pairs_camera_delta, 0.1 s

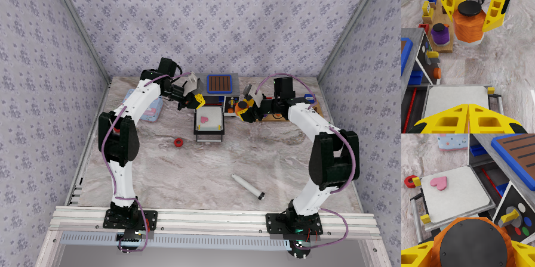R 169 -102 915, -77 -2 64, 40 -80 45, 52. L 5 -122 892, 87 27 40, -2 85 -53, 0. Camera 906, -2 -53 -85

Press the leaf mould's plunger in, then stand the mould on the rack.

R: position x=-44 y=+5 z=+4 rotation rx=-0.8 ry=-6.8 rz=-8.2 grip=-12 | L: position x=+0 y=+0 z=+0
